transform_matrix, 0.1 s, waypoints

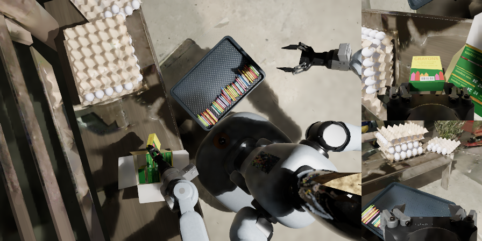R 279 -391 245, 74 35 -57, 41 -91 -2, 85. L 446 247 210, 60 -4 -80, -73 38 -56, 66. Camera 404 111 1242, 3 -4 -100, -78 -63 0
right matrix: 0.525 0.413 0.744 0.279 0.224 -0.910 0.348 -0.391 0.821 -0.016 -0.570 0.245; gripper: 0.085
left matrix: -0.331 -0.731 0.596 0.446 -0.923 0.382 -0.043 0.247 -0.196 -0.565 -0.802 0.210; gripper: 0.066

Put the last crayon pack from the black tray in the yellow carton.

right matrix: 0.525 0.415 0.743 0.279 0.227 -0.910 0.348 -0.391 0.820 -0.014 -0.572 0.245; gripper: 0.086
left matrix: -0.471 -0.682 0.559 0.446 -0.721 0.663 0.202 0.333 -0.508 -0.308 -0.804 0.210; gripper: 0.050
